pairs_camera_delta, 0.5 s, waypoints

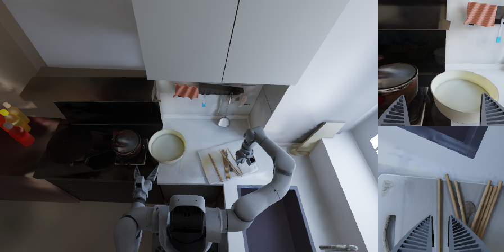R 371 273 1452, -1 58 81, -92 30 -23, 27. L -263 257 1243, 2 -59 81, 100 1 -2, 119. Camera 1412, 2 -57 -82

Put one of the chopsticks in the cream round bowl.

R: position x=+3 y=+20 z=+22 rotation rx=+0.7 ry=-0.3 rz=+0.2 grip=-5 | L: grip=-1
